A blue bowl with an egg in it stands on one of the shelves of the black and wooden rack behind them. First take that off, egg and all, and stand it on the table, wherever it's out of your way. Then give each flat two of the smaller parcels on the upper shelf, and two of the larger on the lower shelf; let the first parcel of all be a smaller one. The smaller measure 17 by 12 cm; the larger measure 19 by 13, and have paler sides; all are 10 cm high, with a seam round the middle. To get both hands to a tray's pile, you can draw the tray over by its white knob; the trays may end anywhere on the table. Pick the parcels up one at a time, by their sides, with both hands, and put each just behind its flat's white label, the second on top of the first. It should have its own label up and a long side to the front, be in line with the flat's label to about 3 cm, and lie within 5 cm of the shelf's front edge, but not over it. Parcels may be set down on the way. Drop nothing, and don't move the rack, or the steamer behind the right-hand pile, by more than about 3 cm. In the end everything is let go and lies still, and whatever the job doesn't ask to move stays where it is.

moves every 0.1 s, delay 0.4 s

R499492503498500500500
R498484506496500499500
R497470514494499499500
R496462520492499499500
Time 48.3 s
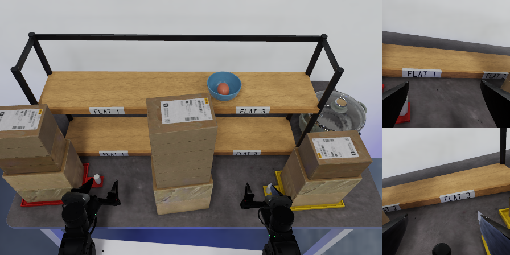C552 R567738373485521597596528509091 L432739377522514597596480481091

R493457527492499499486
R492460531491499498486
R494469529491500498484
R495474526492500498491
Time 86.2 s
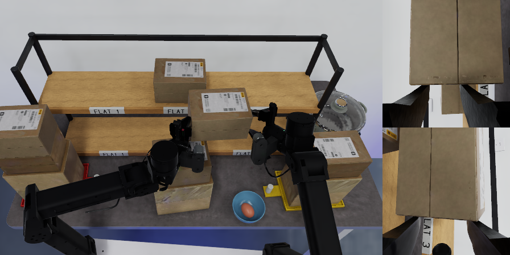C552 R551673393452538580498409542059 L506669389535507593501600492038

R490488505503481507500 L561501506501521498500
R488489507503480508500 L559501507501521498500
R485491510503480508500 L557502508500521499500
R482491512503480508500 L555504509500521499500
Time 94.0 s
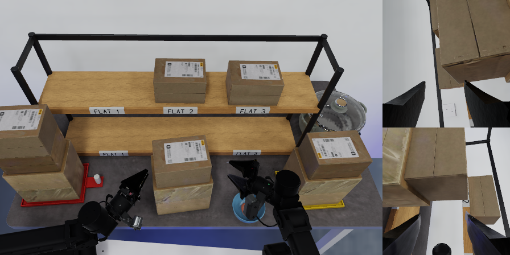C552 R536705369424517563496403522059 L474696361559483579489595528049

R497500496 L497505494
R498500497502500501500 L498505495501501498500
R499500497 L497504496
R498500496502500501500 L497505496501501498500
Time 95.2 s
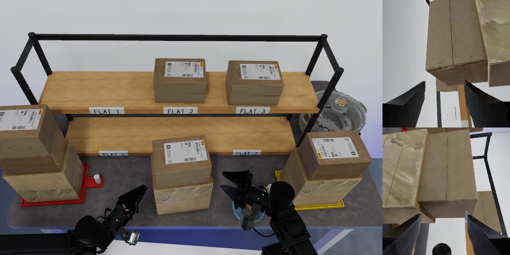C552 R531709362419513558497402518059 L473706355562478575494594533049

hold
hold
hold
hold
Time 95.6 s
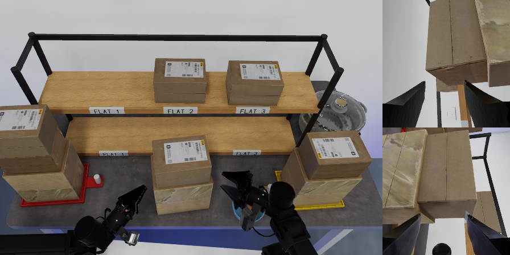C552 R531708362419513558497402518059 L472705354562477575494594533049

hold
R497500505 L502499506
R494499511 L504499512
R490499520 L507497520
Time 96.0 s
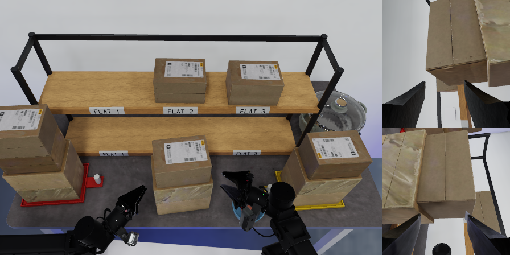C552 R531708362419512558497402518059 L472706354563477575495594533049

R488496525 L509494525501501497500
R487495525 L509493525501502496500
R488494523 L508491522501502496500
R486495510502498502500 L512492510501504497500
R483495498502496502500 L517496500501506499500
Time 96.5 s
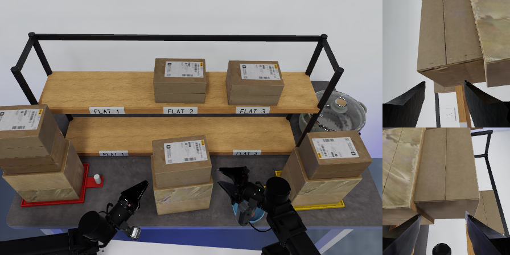C552 R528709367419514558497402519059 L474707360562479575491594533049

R483496488501491502500 L518500492501509501500
R484498482500487502500 L519502487501513502500
R482498478499484502500 L521503484501515503500
R483492478500484502500 L520497484501514502500
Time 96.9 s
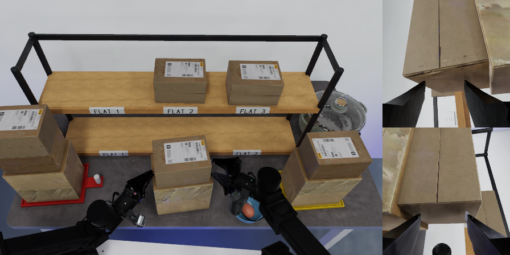C552 R523708373419512557498402518059 L477706367563478574493594534049

R483487479501484502500 L518492484502514502500
R483481479501484502500 L518486484502514502500
R483477479502484503500 L518483484502513502500
R483483478501484503500 L518489484502513502500
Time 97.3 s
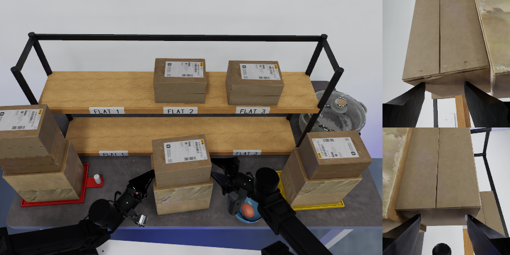C552 R522707374419512558498401517059 L478706367564478574494594534049

R483490478501484502500 L518497484502513502500
R483493478501484502500 L518500484502513502500
R483494478501484502500 L518499484502513502500
R483494478501484502500 L517499484502513502500
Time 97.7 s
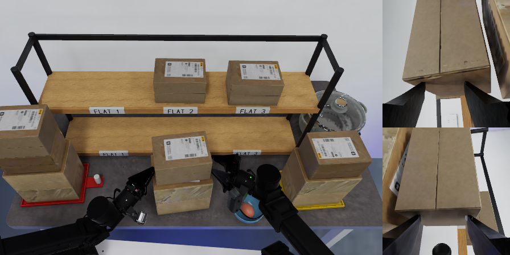C552 R522703374419511558499401517059 L479701367564477573494594534049

R483494478501484502500 L517499484502513502500
R483494478501484502500 L518500484502513502500
R483493478501484502500 L518500484502513502500
R487486482502485502500 L522492488502513502500
R490479485502486502500 L526485492502512502500
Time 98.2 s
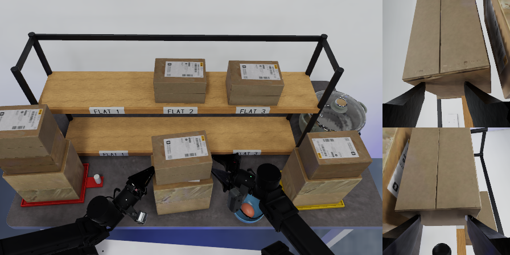C552 R523703374419512558498402517059 L479701367564477573494594534049

R496467491502486502500 L532473499502512501500
R499461494502486502500 L537467503502511501500
R502456496501486502500 L541464507502511501500
R503456497501486501500 L543464508502510501500
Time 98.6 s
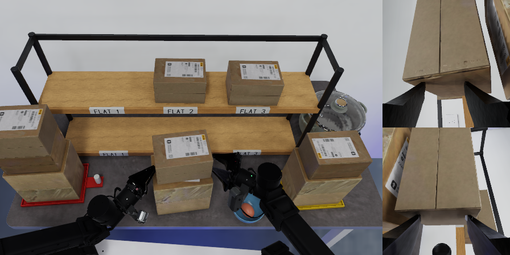C552 R524701375420512559499402518059 L480699368564477573494594534049

R500461495501485501500 L541469506501510501500
R497467492501484501500 L539475503501511502500
R495470490500484502500 L539478502501511502500
R495470490501484502500 L539479502501511502500
